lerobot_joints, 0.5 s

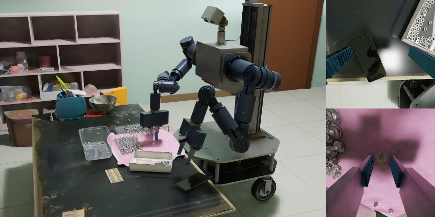R joints 154 -122 16 41 51 -86 -33, 400 10 24, 7 7 -99, -98 -20 -8, 27. L joints -107 -77 115 -135 -17 127 -36, 395 419 112, 30 -4 -95, -2 -100 3, 91. Camera 958 1674 848, -33 -88 -34, -94 35 0
{"right_j1.pos": 154.4, "right_j2.pos": -121.6, "right_j3.pos": 15.9, "right_j4.pos": 40.9, "right_j5.pos": 51.3, "right_j6.pos": -86.2, "right_j7.pos": -33.0, "right_grip.pos": 29, "left_j1.pos": -107.1, "left_j2.pos": -76.9, "left_j3.pos": 115.1, "left_j4.pos": -135.0, "left_j5.pos": -17.0, "left_j6.pos": 127.2, "left_j7.pos": -36.0, "left_grip.pos": 99}

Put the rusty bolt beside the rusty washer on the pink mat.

{"right_j1.pos": 156.3, "right_j2.pos": -121.4, "right_j3.pos": 17.4, "right_j4.pos": 43.2, "right_j5.pos": 51.9, "right_j6.pos": -88.8, "right_j7.pos": -31.7, "right_grip.pos": 28, "left_j1.pos": -107.1, "left_j2.pos": -76.9, "left_j3.pos": 115.1, "left_j4.pos": -135.0, "left_j5.pos": -17.0, "left_j6.pos": 127.2, "left_j7.pos": -36.0, "left_grip.pos": 99}
